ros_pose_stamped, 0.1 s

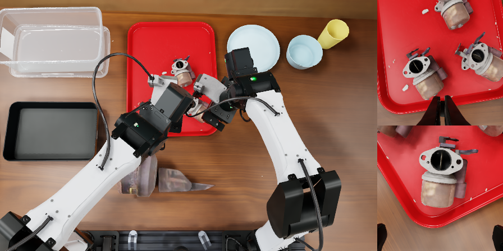R 384 -118 121, 9 29 -95, 88 -47 -6, 92. L 359 21 177, 50 -8 -86, -11 -99 3, 6. Camera 155 -10 877, 22 -4 -97, 0 -100 5
right_pose: {position: {x: 0.3836, y: -0.1178, z: 0.1209}, orientation: {x: -0.849, y: -0.506, z: -0.114, w: 0.102}}
right_gripper: {position: 0.0919}
left_pose: {position: {x: 0.3586, y: 0.0205, z: 0.1773}, orientation: {x: 0.964, y: -0.050, z: 0.261, w: 0.028}}
left_gripper: {position: 0.0063}

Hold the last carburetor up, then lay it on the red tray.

right_pose: {position: {x: 0.3862, y: -0.1529, z: 0.1436}, orientation: {x: -0.841, y: -0.515, z: -0.137, w: 0.093}}
right_gripper: {position: 0.0924}
left_pose: {position: {x: 0.3516, y: 0.0057, z: 0.1275}, orientation: {x: 0.969, y: -0.050, z: 0.242, w: 0.006}}
left_gripper: {position: 0.0000}
